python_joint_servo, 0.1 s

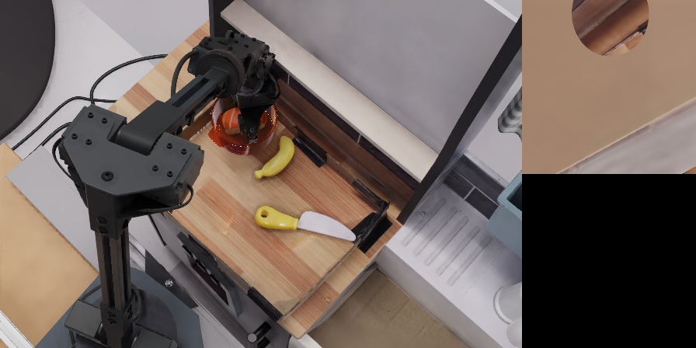R joints 24 19 22 2 49 56, 293 124 27, 1 1 -100, -57 -82 -1, 26. Camera 32 -173 869, 24 25 -94, 72 -69 0
arm.servo_j([0.411, 0.324, 0.381, 0.034, 0.862, 0.976])
arm.gripper.move(0.026)

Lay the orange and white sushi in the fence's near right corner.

arm.servo_j([0.403, 0.285, 0.360, 0.032, 0.924, 0.971])
arm.gripper.move(0.017)
